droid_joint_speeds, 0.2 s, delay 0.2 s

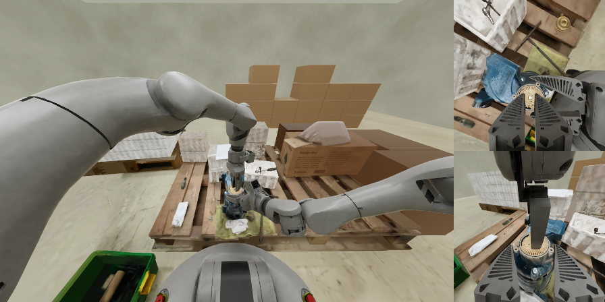R joints 35 -58 -133 -134 78 11 -49, 514 -23 176, 74 41 -53, 48 -88 0, 101. L joints -60 -12 136 -53 -101 63 -36, 530 -20 198, 0 0 -100, -88 -47 0, 25. Base. Camera 36 26 707, 87 0 -50, 0 -100 0

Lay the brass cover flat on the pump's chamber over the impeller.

[0.03, -0.13, -0.07, -0.15, -0.05, -0.04, -0.02, 0.00, -0.28, 0.09, -0.04, -0.21, 0.00, 0.07, -0.13, 0.77, 0.000, 0.000, 0.00]
